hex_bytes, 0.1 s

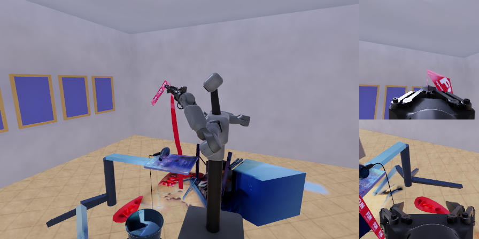R 142 546 2081, -81 57 -8, -10 -1 99, 89. L -112 36 1455, -58 -35 74, 79 0 62, 2. Camera 738, 0 21 98, 100 0 0

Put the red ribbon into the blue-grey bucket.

80080080080080080000093187E89C80482D7FEFFF
